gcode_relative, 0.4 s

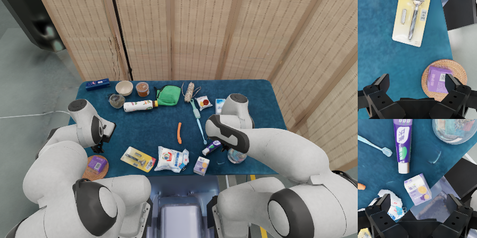R 285 -165 186, -16 11 -98, -74 -68 4, 85. L 267 390 189, -1 -3 -100, -98 20 0, 85. Camera -148 27 1128, 52 0 -85, 3 -100 2

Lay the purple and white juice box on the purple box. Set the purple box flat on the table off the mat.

T1 G91 G1 X-13.0 Y21.6 Z-39.2 A2.6 B1.7 C10.8 S84.9
T2 G91 G1 X-18.6 Y37.6 Z-36.0 A-0.5 B-0.2 C-2.9 S84.9
